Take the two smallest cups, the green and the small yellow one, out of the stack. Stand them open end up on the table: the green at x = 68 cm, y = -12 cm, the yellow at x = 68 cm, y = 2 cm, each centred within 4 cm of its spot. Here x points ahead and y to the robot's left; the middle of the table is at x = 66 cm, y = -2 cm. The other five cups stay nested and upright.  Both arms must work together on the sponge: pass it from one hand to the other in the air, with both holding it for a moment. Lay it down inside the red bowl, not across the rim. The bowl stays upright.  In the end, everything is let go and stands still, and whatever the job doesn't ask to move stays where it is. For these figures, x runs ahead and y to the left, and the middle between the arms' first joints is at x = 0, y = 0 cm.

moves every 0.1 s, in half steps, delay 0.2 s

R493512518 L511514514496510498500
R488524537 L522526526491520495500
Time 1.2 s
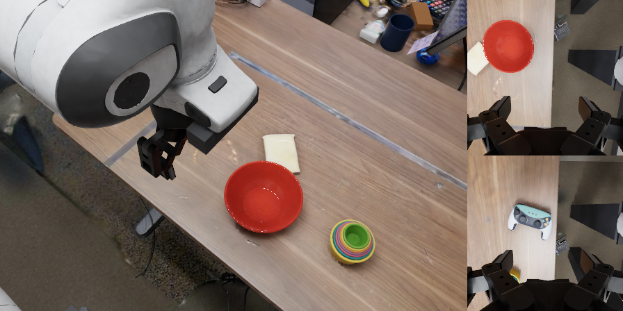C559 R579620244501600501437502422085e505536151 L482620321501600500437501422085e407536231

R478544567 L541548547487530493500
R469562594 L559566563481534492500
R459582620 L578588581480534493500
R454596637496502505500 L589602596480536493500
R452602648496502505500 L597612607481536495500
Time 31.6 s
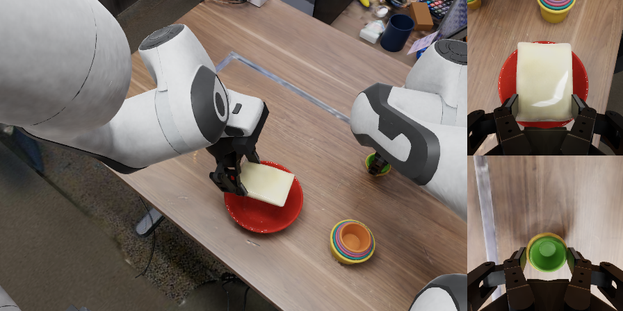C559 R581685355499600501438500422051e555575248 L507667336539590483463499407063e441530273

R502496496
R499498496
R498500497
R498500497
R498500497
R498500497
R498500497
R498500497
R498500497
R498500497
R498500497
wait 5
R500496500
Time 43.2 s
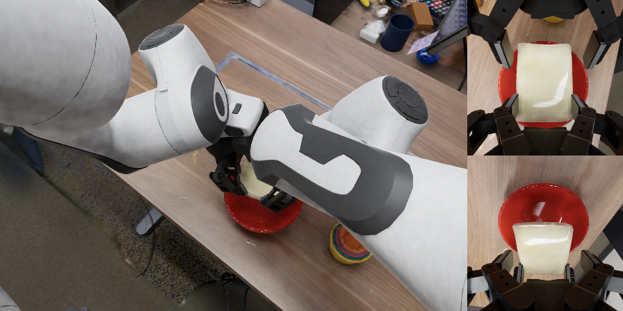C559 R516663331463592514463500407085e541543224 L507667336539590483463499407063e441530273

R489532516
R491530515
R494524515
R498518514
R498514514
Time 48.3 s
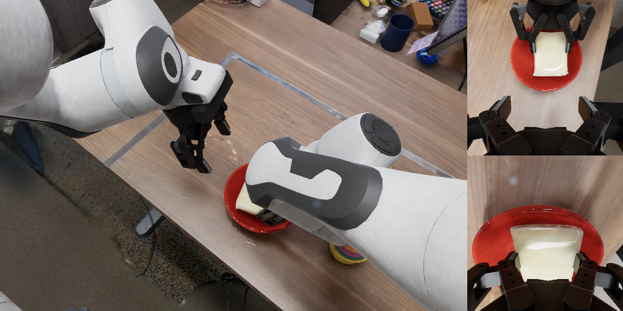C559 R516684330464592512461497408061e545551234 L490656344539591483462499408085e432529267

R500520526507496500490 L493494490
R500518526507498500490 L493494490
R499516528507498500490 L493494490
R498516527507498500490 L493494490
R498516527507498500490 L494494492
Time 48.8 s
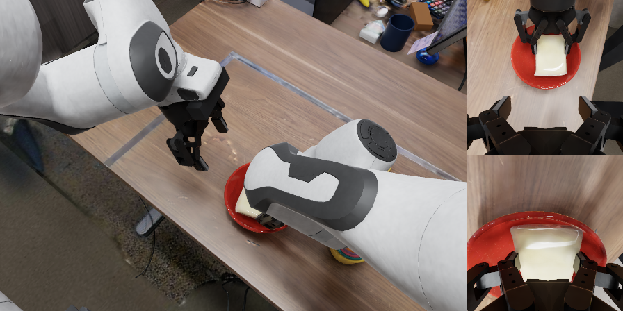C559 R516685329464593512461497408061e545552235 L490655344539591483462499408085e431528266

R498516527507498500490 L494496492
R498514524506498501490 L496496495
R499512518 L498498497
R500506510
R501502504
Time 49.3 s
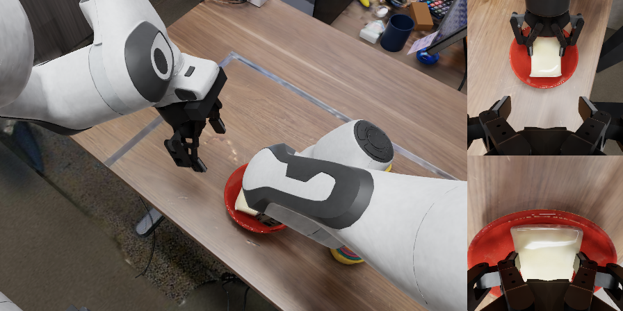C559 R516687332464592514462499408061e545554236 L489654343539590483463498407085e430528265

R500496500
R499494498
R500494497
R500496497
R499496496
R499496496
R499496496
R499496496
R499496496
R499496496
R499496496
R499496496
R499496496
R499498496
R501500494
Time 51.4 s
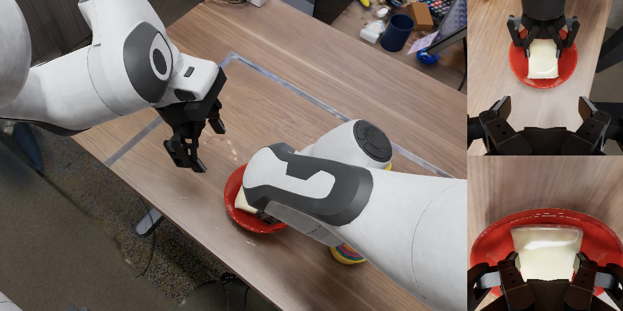C559 R516687333464592514463500407061e546555237 L489654343539590483463498407085e430528264

R501500502500500500524
R500500500500500500515
R506484498500500500506
R512468496
R521444491
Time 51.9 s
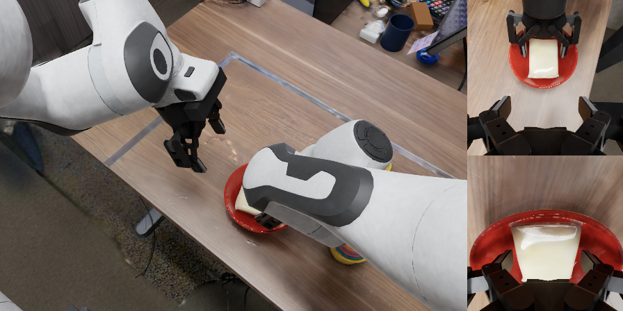C559 R516687333464592514462500407085e546554236 L489654343539590483463498407085e430528264

R527426486
R529416482
R530414480
R523426480
R515438481
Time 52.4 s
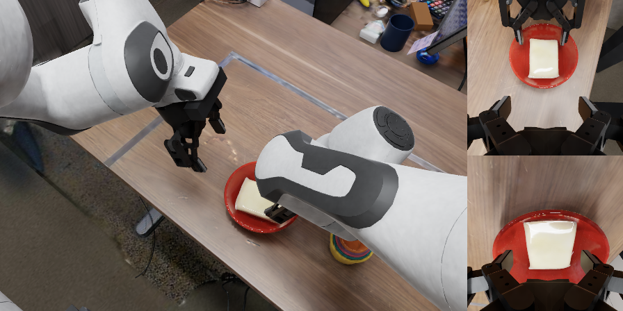C559 R521677332465592515462501407085e546549231 L489654343539590483463498407085e430528264

R505462486
R495480491
R491494495499500506500
R489498496499500506500
R489500499500500507500
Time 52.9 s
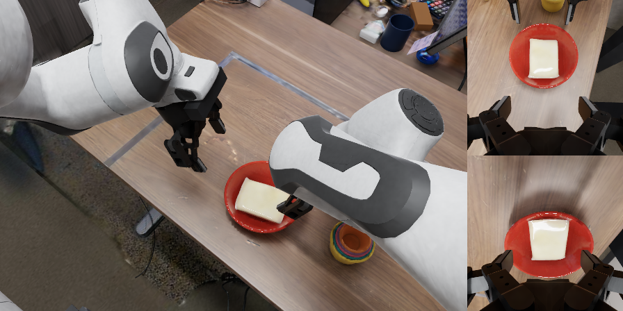C559 R525668330466593514462501407085e544544225 L489654343539590483463498407085e430528264

R493498500
R496498501
hold
hold
hold
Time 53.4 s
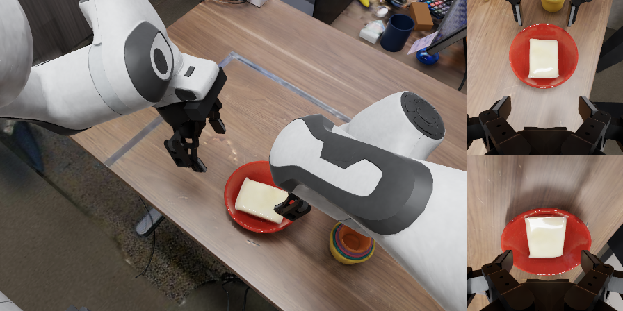C559 R523668329464592515462500407085e544544224 L489654343539590483463498407085e430528264

hold
hold
hold
hold
hold
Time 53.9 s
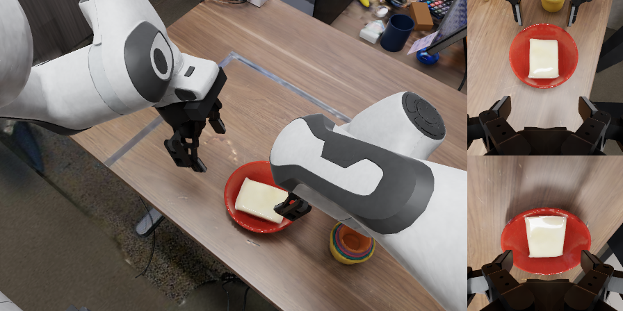C559 R523668330463592515463500407085e544544224 L489654343539590483463498407085e430528264

hold
hold
hold
hold
hold
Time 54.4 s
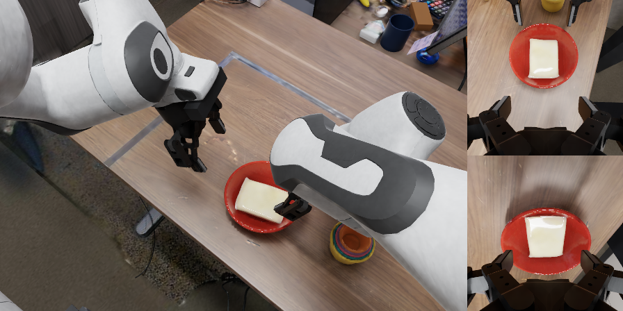C559 R523668330463592515462500407085e544544224 L489654343539590483463498407085e430528264

hold
hold
hold
hold
hold
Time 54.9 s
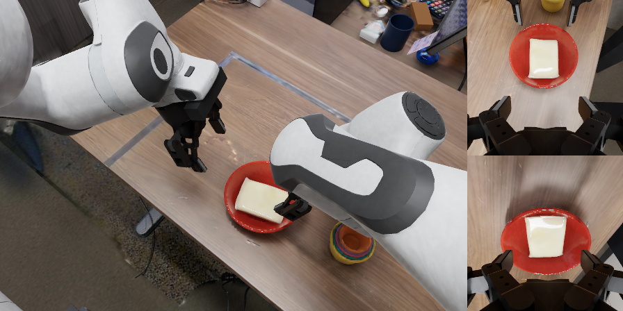C559 R523668330463592515462500407085e544544224 L489654343539590483463498407085e430528264

done
